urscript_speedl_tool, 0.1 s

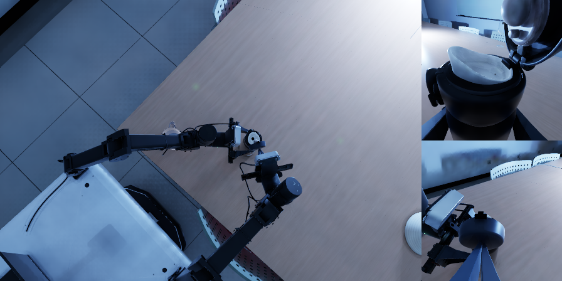R 166 1093 159, -21 38 90, 97 1 22, 0. L 147 1192 214, 99 10 -4, -4 -2 -100, 66. Camera 1341, 0 98 18, 100 0 0

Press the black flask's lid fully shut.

speedl(in_tool([0.056, -0.006, 0.068, 0.00, 0.00, 0.00]), a=5) # right
rq_move(255) # right
speedl(in_tool([0.000, 0.000, 0.000, 0.00, 0.00, 0.00]), a=5) # left
rq_move(109) # left
